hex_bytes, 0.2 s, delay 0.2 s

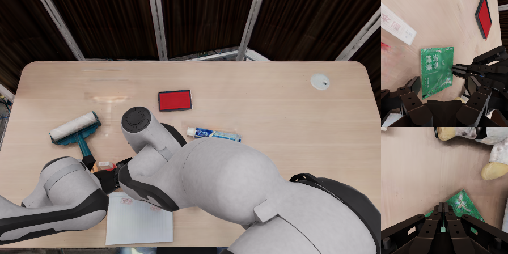R -124 870 234, 0 100 0, 7 0 -100, 1. L -183 852 187, 59 65 48, 50 -76 42, 75. Camera 901, 0 93 37, 100 0 0

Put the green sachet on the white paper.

7FC7FF7FA800800800FFF7FF7FD8068008008001E5
